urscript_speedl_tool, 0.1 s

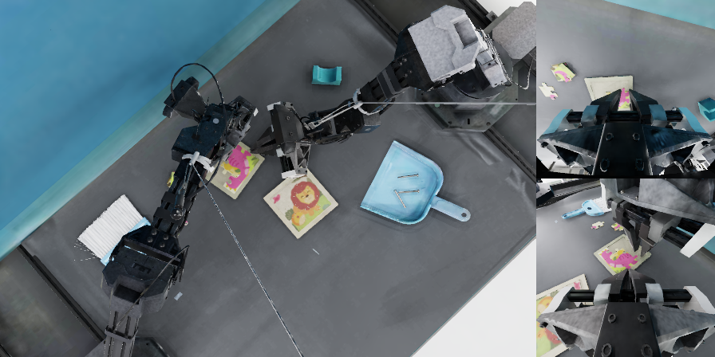R -29 1380 278, -84 52 -17, -20 -1 98, 0. L -83 1367 293, 2 100 2, 60 -3 80, 15. Camera 1396, 0 99 16, 100 0 0

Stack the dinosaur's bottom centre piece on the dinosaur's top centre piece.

speedl(in_tool([-0.001, -0.004, -0.002, 0.00, 0.00, 0.00]), a=5) # right
rq_move(255) # right
speedl(in_tool([-0.004, 0.001, 0.025, 0.02, -0.01, -0.03]), a=5) # left
rq_move(199) # left
